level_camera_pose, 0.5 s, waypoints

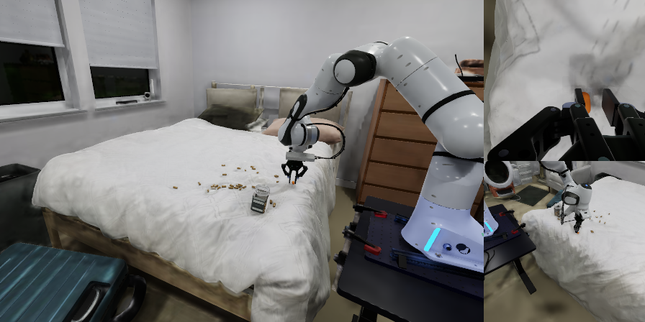R 287 519 1138, 0 100 0, -99 -1 14, 25. Camera 564, 1 35 94, 100 -4 0
R572630535500600500401499514025

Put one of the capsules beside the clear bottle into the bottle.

R565623522498600494401499514025
